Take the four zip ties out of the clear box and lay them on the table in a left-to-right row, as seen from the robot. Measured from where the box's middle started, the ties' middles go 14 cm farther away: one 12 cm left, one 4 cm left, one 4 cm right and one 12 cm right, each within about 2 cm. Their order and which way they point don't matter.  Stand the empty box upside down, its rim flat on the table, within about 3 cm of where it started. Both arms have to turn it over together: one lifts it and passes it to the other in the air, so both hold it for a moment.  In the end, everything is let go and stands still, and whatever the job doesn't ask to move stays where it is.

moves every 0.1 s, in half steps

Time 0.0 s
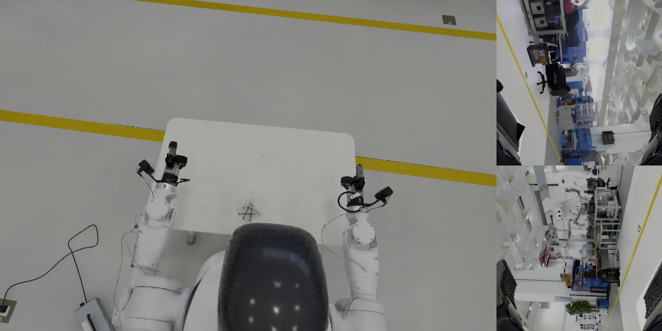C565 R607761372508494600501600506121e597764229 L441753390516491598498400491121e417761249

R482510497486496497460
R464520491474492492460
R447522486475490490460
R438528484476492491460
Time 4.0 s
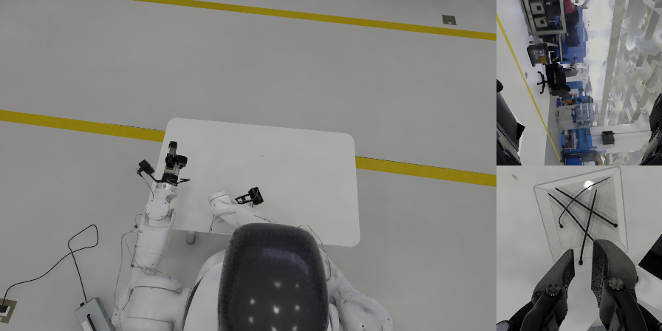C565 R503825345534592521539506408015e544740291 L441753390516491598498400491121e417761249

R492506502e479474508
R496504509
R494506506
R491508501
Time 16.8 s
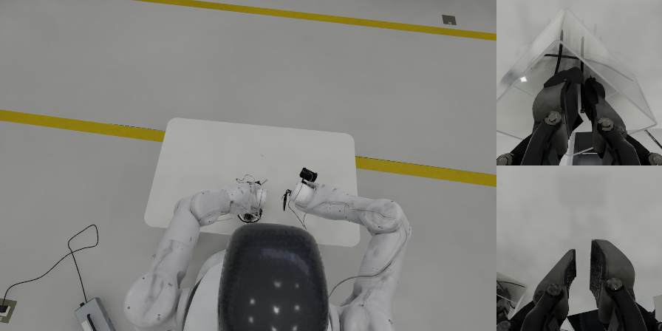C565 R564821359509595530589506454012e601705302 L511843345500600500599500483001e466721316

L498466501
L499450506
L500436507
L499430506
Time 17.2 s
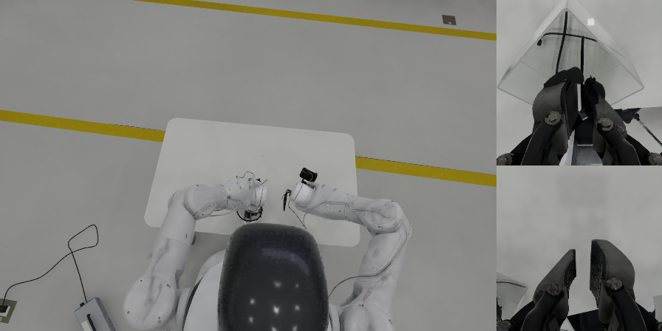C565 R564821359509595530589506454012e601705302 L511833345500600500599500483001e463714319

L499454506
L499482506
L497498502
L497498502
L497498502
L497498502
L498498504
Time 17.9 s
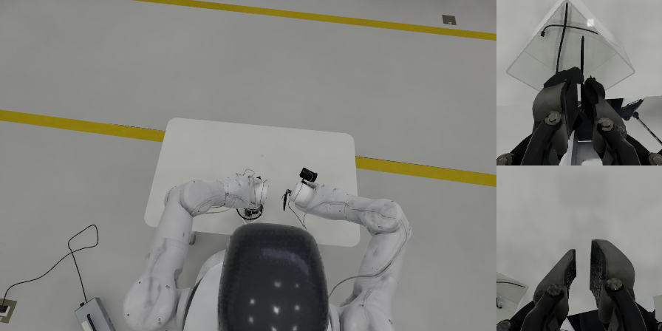C565 R564821359509595530589506454012e601705302 L511829345500600500599500483001e461710320

L498498504
L498498504
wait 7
R482502497 L494500525508496498500
R465504493 L485500549515494493500
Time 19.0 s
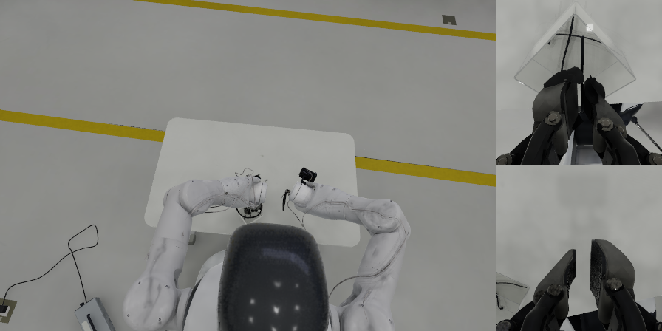C565 R562821359510595531589506454012e600705303 L510829350501600505599499485001e460710321

R457506491 L478500560516494492500
R460506492 L479502565514496492500
R468504494499500503500e474492511 L482502555512498493500
R469504491e472488512 L481502556513496494500
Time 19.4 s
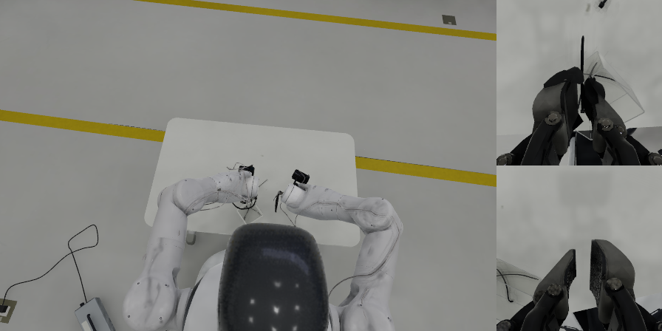C565 R555822357508595530588507453012e596706305 L506828362506599515599496488001e456710321

R472500496 L481504561513496494500
R470500497 L482504558510498494500
R469504495 L482516555512498493500
R465506493498500501500 L483528557515496493500
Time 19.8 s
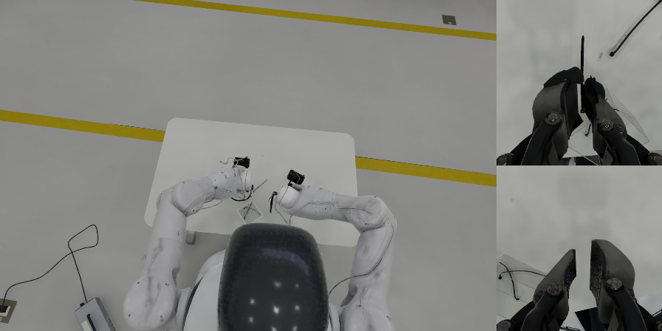C565 R549822357508595531588507454012e592706306 L502830375510596525599492490001e455714320

R469504491e471494511 L484530547511496495500
R467504492e467492511 L495540531513496494500
R462502495500498500500 L505552523516496492500
R455502495 L506546506509498495500e508554479
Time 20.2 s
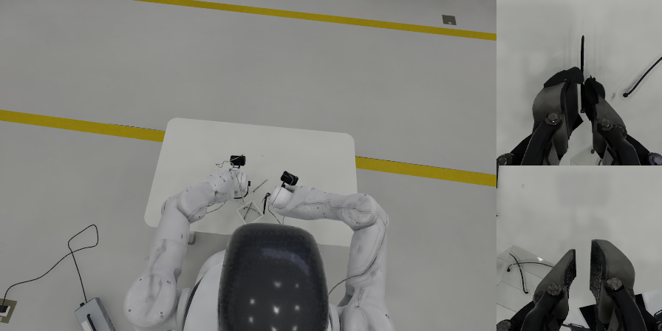C565 R542823356508595530588508454012e586706308 L500837383513593535599489493001e457722317

R453506492 L506532499e510540482
R452508490 L505516497498500497514
R452508490498498501500e459502506 L507508496499502498510
R453506489e459498506 L504494495500502500506
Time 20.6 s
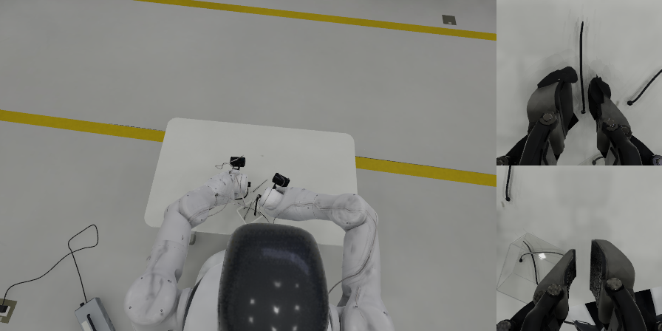C565 R533824354507595529588508454012e580708309 L501840383513592536599489493011e457726316

R455502492 L504486491
R455502495498498501500 L489466486495488496500
R453506489 L480450482492476491500
R453508489 L470448478492474491500
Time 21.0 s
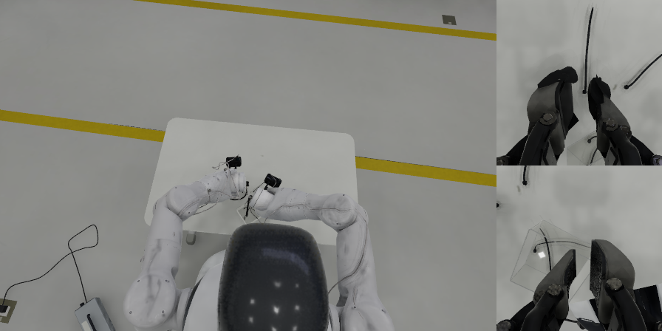C565 R525825353506595529589508454012e573709309 L497833380512593534599485505011e448720319

R453508489 L464454473492474491500
R454510490499500503500e458502500 L455466469489472490500
R456510489e458502500 L450472472489472490500
R465508496 L451478474492472491500
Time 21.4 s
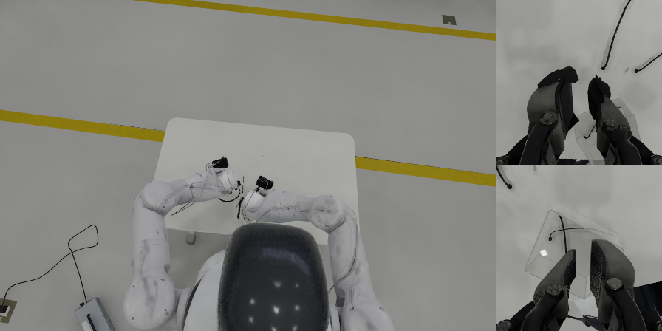C565 R516826352505596529588509454012e566711309 L488826374511595530594480526011e434714319

R470508497 L457480475492474491500
R475510494498498501500 L465484477490474492500
R478510495 L468484482492472491500
R482510497 L476488484492472491500
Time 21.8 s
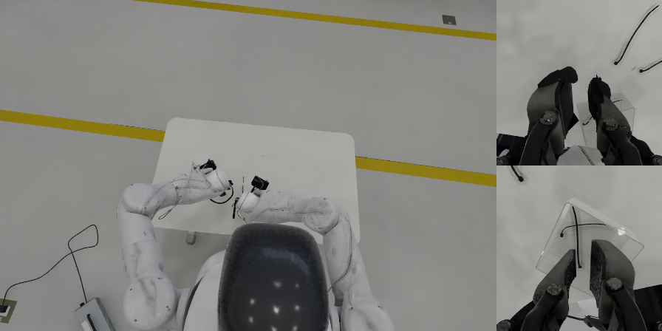C565 R512828352505596529589510455012e562713308 L480823371511596527586477546011e424713316

R481512495497500502500 L478494483490472492500
R488508496 L491496489494484494500
R492508495 L490498492494484494500
R491508496 L488498488493478493500
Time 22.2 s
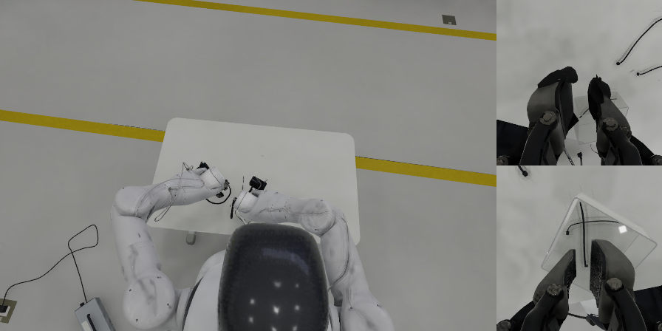C565 R509829352504596528588510454012e560715308 L478821369512596524576475560011e419713314

R492508495 L490500492495484496500
R498504497 L492500491495486496500
R501504497 L492498491494482494500
L489498490494482494500e492492498
